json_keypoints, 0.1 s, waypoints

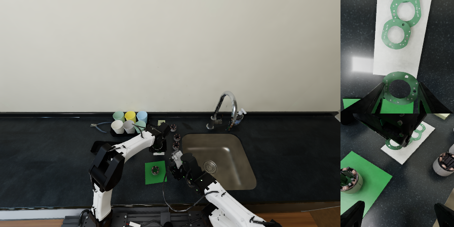R 242 -84 109, 58 47 -67, 65 -76 4, 74. L 350 3 63, 19 -6 -98, 4 -100 7, 38. Camera -42 -38 849, 66 -3 -75, -2 -100 2
{"right": {"points": [172.3, -139.6, 189.7, 211.0, -48.3, 107.4, 272.3, -119.2, 111.1]}, "left": {"points": [326.8, 9.8, 180.9, 350.7, -26.1, 65.2, 348.4, 32.1, 61.4]}}

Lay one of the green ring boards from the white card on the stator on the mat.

{"right": {"points": [181.1, -176.6, 188.3, 212.5, -80.9, 107.9, 279.4, -146.8, 110.6]}, "left": {"points": [298.8, 17.0, 218.5, 327.3, -20.4, 105.5, 331.8, 27.3, 101.1]}}
